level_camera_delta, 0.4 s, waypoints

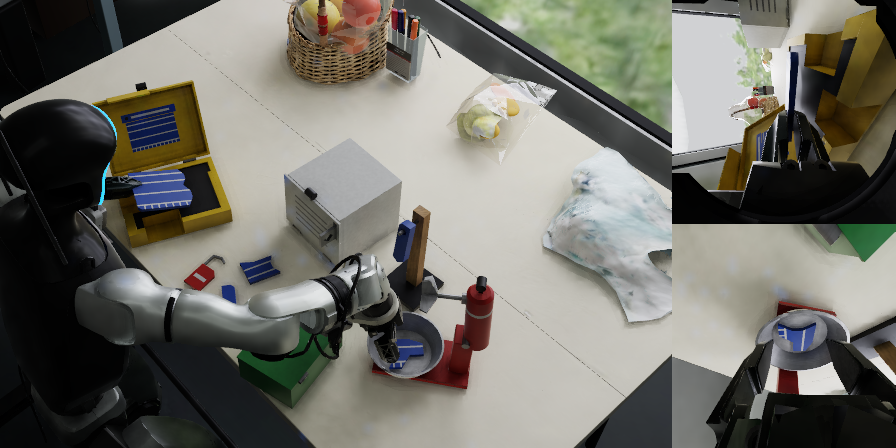R 86 1147 740, 25 97 2, -4 -1 100, 60. L -340 1134 1041, 91 23 33, -22 97 -8, 6. Camera 1200, 0 76 65, 100 0 0

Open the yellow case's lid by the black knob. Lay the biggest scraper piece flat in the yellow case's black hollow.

R502499500499500499499 L498502497499501501494
